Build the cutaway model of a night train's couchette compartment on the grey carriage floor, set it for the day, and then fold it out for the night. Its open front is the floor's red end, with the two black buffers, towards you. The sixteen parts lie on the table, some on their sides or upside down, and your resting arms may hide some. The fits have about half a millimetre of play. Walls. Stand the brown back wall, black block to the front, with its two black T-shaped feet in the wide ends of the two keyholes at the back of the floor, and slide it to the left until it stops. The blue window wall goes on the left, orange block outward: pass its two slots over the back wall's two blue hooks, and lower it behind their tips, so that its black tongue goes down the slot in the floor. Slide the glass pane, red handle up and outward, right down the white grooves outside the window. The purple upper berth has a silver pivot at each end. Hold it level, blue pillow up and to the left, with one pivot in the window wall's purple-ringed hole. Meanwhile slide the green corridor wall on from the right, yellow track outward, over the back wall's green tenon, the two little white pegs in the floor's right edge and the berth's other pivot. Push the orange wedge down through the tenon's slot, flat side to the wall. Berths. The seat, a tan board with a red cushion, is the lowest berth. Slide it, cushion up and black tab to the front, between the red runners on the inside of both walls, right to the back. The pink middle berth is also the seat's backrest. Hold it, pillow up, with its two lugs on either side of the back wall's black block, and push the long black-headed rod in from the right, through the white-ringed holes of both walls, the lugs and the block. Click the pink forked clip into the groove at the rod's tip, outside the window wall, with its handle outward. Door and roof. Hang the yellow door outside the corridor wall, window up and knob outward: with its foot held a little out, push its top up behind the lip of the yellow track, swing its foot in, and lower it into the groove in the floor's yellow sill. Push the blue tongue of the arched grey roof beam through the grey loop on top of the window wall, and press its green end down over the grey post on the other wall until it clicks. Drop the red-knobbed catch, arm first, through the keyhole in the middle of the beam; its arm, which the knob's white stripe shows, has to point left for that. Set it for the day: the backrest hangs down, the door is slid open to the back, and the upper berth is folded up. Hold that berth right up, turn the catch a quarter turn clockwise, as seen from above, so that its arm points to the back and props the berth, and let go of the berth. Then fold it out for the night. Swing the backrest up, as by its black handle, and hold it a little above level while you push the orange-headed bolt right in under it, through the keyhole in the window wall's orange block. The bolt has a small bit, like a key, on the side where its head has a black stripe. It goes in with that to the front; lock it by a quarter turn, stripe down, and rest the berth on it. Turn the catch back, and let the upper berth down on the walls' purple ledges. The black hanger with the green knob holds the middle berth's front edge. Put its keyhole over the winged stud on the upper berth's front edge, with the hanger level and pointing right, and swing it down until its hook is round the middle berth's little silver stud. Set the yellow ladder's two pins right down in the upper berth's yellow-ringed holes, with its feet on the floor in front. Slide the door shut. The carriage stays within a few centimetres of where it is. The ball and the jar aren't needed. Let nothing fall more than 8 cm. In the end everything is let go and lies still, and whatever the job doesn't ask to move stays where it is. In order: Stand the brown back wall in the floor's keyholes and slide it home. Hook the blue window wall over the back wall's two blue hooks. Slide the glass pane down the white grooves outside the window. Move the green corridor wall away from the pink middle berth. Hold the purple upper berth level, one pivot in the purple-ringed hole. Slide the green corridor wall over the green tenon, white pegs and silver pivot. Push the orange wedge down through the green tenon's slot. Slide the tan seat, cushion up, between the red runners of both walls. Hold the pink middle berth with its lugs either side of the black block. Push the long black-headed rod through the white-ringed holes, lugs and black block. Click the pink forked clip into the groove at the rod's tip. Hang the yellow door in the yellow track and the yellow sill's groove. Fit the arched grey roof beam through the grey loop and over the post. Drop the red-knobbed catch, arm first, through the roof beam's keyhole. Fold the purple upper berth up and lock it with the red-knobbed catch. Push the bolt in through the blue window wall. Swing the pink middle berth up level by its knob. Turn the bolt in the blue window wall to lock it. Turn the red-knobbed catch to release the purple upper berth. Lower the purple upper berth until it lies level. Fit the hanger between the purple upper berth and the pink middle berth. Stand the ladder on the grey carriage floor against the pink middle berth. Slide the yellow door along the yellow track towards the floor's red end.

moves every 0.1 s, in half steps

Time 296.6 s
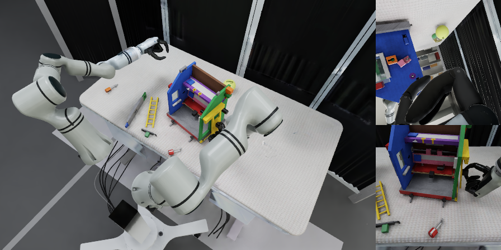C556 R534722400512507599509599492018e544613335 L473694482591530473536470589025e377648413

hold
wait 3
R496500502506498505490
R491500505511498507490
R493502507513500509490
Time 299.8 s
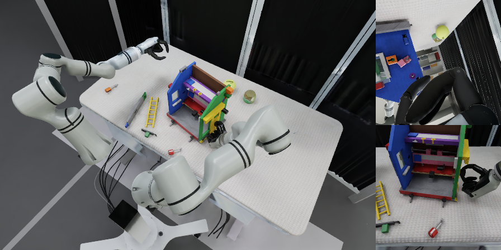C556 R532723403510498600501600502026e551622328 L473694482591530473536470589025e377648413

R500500500500500500505
hold
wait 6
R497500492 L498502498504502502500
R494500481 L496504496508506505500
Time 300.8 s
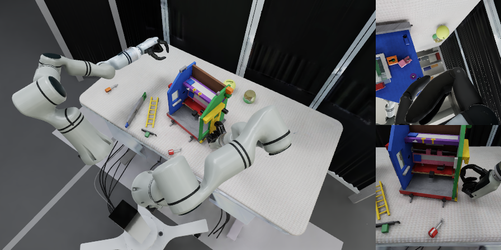C556 R531723401509498600501600502026e551621326 L473694481591532472538469587025e377647413

R498496464498498498500 L491508491515516512500
R503490450498496496500 L487510489520522516500
R525480450497488492500 L487510491524524519500
R547472454495484489500 L489510491522522518500
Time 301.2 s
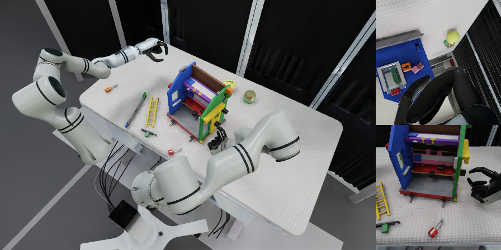C556 R534721392503500600505600500026e553617321 L471696479583544465552463577025e378644415

R546472466497486490500 L491508491517518514500
R543472472497484490500 L493508491515516512500
R551468469495480487500 L491508491517518514500
R561464468493480485500 L491506491517518514500
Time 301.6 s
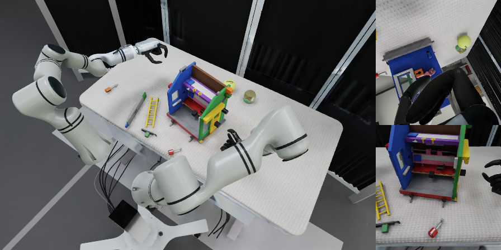C556 R544715386491503599513599498026e553609317 L469698477574555460565461565025e380642417

R534478479495488491500 L494504495511510509500
R532478479497486492500 L497506494509512507500
R543472472495480489500 L493508491513516509500
R564464466495480485500 L493508491517518514500
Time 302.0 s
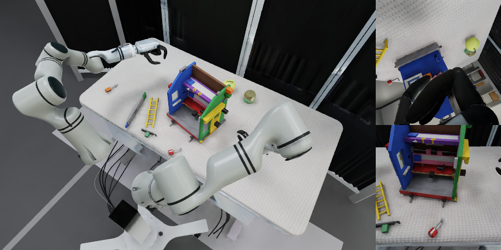C556 R552709381479508597521598497027e552604315 L468699476566563459573460555025e382640418

R534478479497488492500 L497506492509512509500
R534480477495490493500 L495504493511512507500
R545472470493482491500 L491508491515516512500
R555466471495482487500 L493510487515518512500
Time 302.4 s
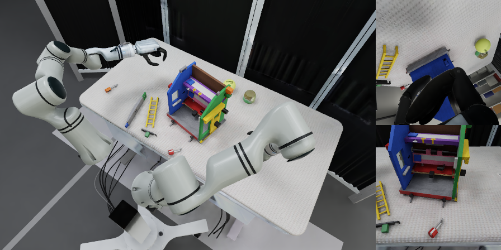C556 R561704376469513594528596496027e551601313 L466700475557572459581461544025e384640419

R539476476497486492500 L493510487517522514500
R530482477497488494500 L489512485520526518500
R519490488498494496500 L488516479522528518500
R507496495 L484516478524528519500
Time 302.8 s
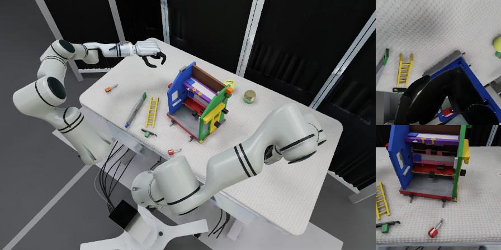C556 R566701373463516592532595497027e551600312 L464702472540583462591466523025e387639420

L473524465522528518500
L465530452520530518500
L457534449517526516500
L455534449515522516500
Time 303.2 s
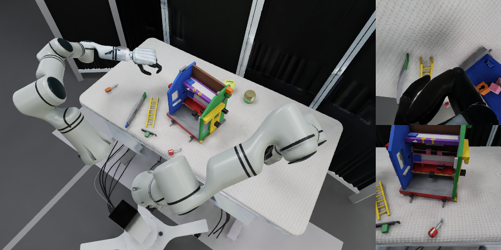C556 R566701372463516592532595497027e551600312 L457708463523592469597476500025e385637420

L458530454511518513500
L458528456511518511500
L457532451513520513500
L461530452511518513500
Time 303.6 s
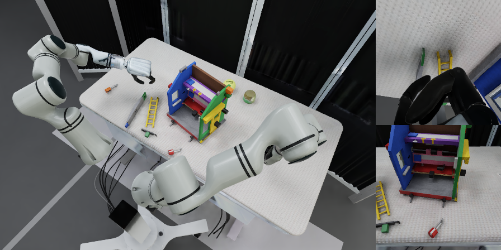C556 R566701372463516592532595497027e551600312 L449715453510597476598486485026e381633419

L460530454513518511500e471488491
L460530456513518511500e471492489
L464528460509516511500
L478514478505508507500
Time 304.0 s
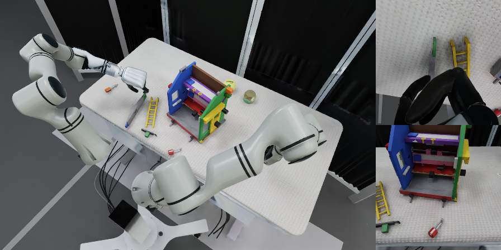C556 R566701372463516592532595497027e551600312 L442720445501599483596494472026e376631417

L483516484506506505500
L483522484506506505500
L486524482502506504500
L490520483502504504500
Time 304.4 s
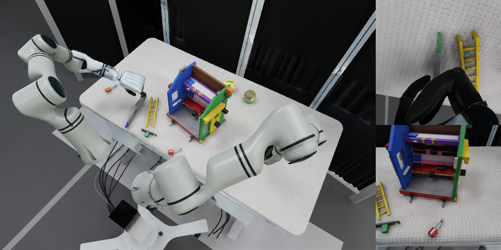C556 R566701372463516592532595497027e551600312 L439724443497599487595498468026e375632417

L491514487502504502500
L491512489502504502500
L495512493
L497516492
